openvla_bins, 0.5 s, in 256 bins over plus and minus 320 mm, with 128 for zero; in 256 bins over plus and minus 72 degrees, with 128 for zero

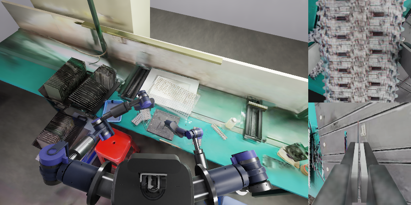R 99 187 1338, -43 -8 90, 62 69 36, 1. L -73 66 1335, 2 41 91, 98 -18 6, 76. Camera 1272, 2 -54 -84

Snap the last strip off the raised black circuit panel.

129 128 126 127 129 129 46 128 128 127 139 182 198 176
